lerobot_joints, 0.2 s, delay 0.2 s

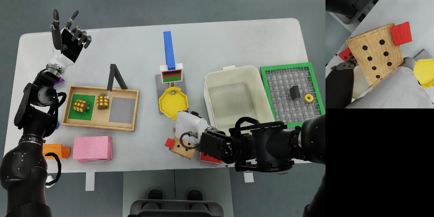R joints 114 -15 -45 112 -94 -3 -21, 320 -59 60, 8 -8 -99, 68 73 0, 79, tips 51 72 228, 59 173 218, 11 109 168, -6 123 161, -22 138 155. L joints -51 20 -50 -27 -4 -26 2, 639 285 235, 62 -51 60, 63 -14 -77, 94, tips -70 60 227, -75 178 213, -16 105 170, 1 120 164, 17 134 159. Camera 160 -10 869, 29 5 -96, 1 -100 -5
{"right_j1.pos": 114.0, "right_j2.pos": -14.6, "right_j3.pos": -44.5, "right_j4.pos": 112.0, "right_j5.pos": -93.9, "right_j6.pos": -2.8, "right_j7.pos": -21.2, "right_grip.pos": 83, "right_thumb_x.pos": 51.1, "right_thumb_y.pos": 71.6, "right_thumb_z.pos": 227.9, "right_index_x.pos": 59.3, "right_index_y.pos": 173.3, "right_index_z.pos": 218.3, "right_middle_x.pos": 10.8, "right_middle_y.pos": 109.2, "right_middle_z.pos": 167.9, "right_ring_x.pos": -5.8, "right_ring_y.pos": 123.4, "right_ring_z.pos": 161.1, "right_little_x.pos": -22.4, "right_little_y.pos": 137.7, "right_little_z.pos": 155.3, "left_j1.pos": -51.2, "left_j2.pos": 19.6, "left_j3.pos": -49.8, "left_j4.pos": -26.6, "left_j5.pos": -3.6, "left_j6.pos": -26.1, "left_j7.pos": 2.4, "left_grip.pos": 100, "left_thumb_x.pos": -70.2, "left_thumb_y.pos": 60.5, "left_thumb_z.pos": 227.5, "left_index_x.pos": -75.4, "left_index_y.pos": 178.4, "left_index_z.pos": 213.1, "left_middle_x.pos": -15.7, "left_middle_y.pos": 105.2, "left_middle_z.pos": 169.9, "left_ring_x.pos": 0.8, "left_ring_y.pos": 120.2, "left_ring_z.pos": 164.3, "left_little_x.pos": 17.5, "left_little_y.pos": 134.2, "left_little_z.pos": 158.6}

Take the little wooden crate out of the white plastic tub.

{"right_j1.pos": 109.8, "right_j2.pos": -10.9, "right_j3.pos": -45.5, "right_j4.pos": 108.0, "right_j5.pos": -96.2, "right_j6.pos": -3.8, "right_j7.pos": -21.7, "right_grip.pos": 65, "right_thumb_x.pos": 51.4, "right_thumb_y.pos": 71.5, "right_thumb_z.pos": 227.9, "right_index_x.pos": 59.5, "right_index_y.pos": 173.4, "right_index_z.pos": 218.2, "right_middle_x.pos": 10.8, "right_middle_y.pos": 109.2, "right_middle_z.pos": 167.9, "right_ring_x.pos": -5.8, "right_ring_y.pos": 123.4, "right_ring_z.pos": 161.1, "right_little_x.pos": -22.4, "right_little_y.pos": 137.7, "right_little_z.pos": 155.3, "left_j1.pos": -51.2, "left_j2.pos": 19.6, "left_j3.pos": -49.8, "left_j4.pos": -26.6, "left_j5.pos": -3.6, "left_j6.pos": -26.1, "left_j7.pos": 2.4, "left_grip.pos": 100, "left_thumb_x.pos": -70.2, "left_thumb_y.pos": 60.4, "left_thumb_z.pos": 227.5, "left_index_x.pos": -75.4, "left_index_y.pos": 178.4, "left_index_z.pos": 213.1, "left_middle_x.pos": -15.7, "left_middle_y.pos": 105.2, "left_middle_z.pos": 169.9, "left_ring_x.pos": 0.8, "left_ring_y.pos": 120.2, "left_ring_z.pos": 164.3, "left_little_x.pos": 17.5, "left_little_y.pos": 134.2, "left_little_z.pos": 158.6}
